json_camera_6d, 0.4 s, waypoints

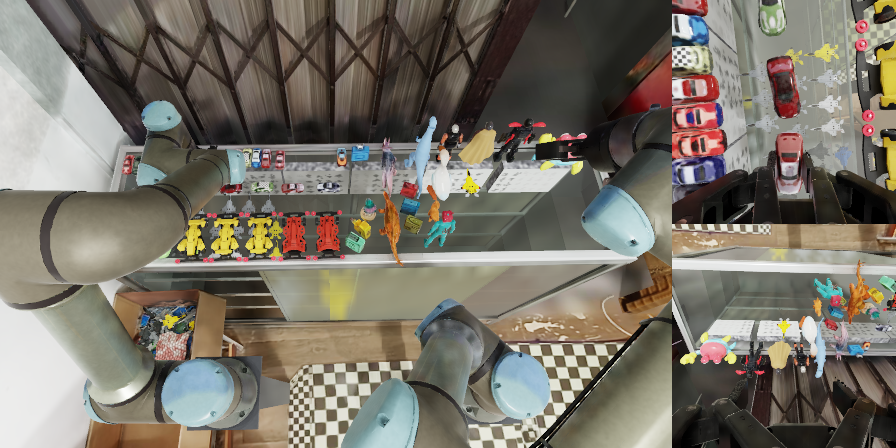R 408 -127 711, -2 -9 100, -100 3 -2, 87. L -388 -112 1143, -1 40 92, -9 91 -40, 28. Camera 1033, 1 -40 -92
{"right": {"position": [0.408, -0.127, 0.711], "rotation": [0.024, 0.995, 0.092, -1.000, 0.026, -0.016], "gripper": 0.087}, "left": {"position": [-0.388, -0.112, 1.143], "rotation": [0.996, 0.090, -0.028, -0.093, 0.911, -0.401], "gripper": 0.028}}

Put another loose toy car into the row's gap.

{"right": {"position": [0.408, -0.127, 0.711], "rotation": [0.024, 0.995, 0.092, -1.000, 0.026, -0.016], "gripper": 0.087}, "left": {"position": [-0.372, -0.128, 1.118], "rotation": [0.996, 0.084, -0.024, -0.086, 0.912, -0.400], "gripper": 0.026}}
